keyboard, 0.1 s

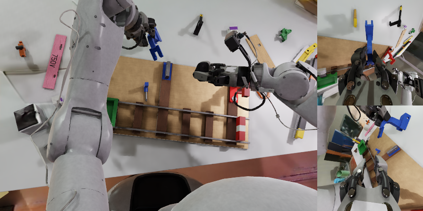R 205 683 267, -91 37 18, 40 66 64, 23. L 71 731 400, 48 87 13, 82 -50 29, 15. Camera 868, 13 96 24, 99 -14 0

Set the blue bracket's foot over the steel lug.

R> f5 w15 k2 e3 j1 x1 L> d9 f1 s3 k1 x15
